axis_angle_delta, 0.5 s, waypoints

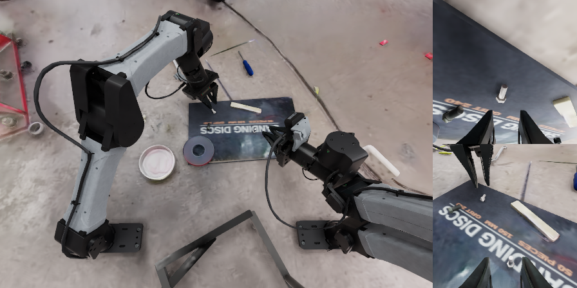R 270 -144 88, 72 61 -34, 64 -76 -1, 24. L 395 23 45, -24 -36 -90, 71 -70 9, 21. Camera 55 13 567, 35 -1 -94, -1 -100 1

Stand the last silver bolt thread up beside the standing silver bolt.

right position: -0.5 -0.9 -0.2; rotation: -0.61 0.75 -0.25 1.8; gripper: 2.5
left position: -0.3 -0.2 -2.3; rotation: 0.39 0.86 0.33 1.2; gripper: 2.0
